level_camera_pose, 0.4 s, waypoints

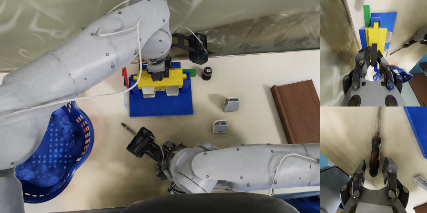R 11 882 107, -30 93 21, 58 0 82, 49. L -2 770 315, 8 100 2, 4 2 -100, 15. Camera 908, 0 96 28, 100 0 0
R503720277470593521558500582049 L499693329508600502504502400015

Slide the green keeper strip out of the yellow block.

R510700280454588509560523577056 L499686329508600502505502400000
